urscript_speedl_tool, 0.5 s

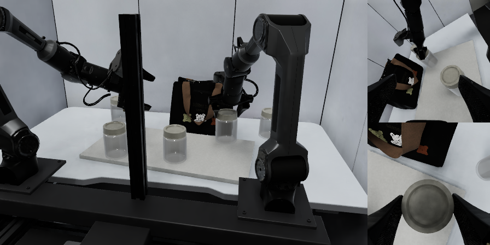R 150 354 962, -6 86 50, 99 -1 13, 72. L -103 250 856, 91 36 22, -5 61 -79, 100. Camera 487, 0 38 93, 100 -1 0

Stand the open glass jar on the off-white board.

speedl(in_tool([0.005, -0.092, -0.101, -0.09, 0.29, -0.31]), a=5) # right
rq_move(103) # right
speedl(in_tool([0.000, 0.000, 0.000, 0.00, 0.00, 0.00]), a=5) # left
rq_move(0) # left
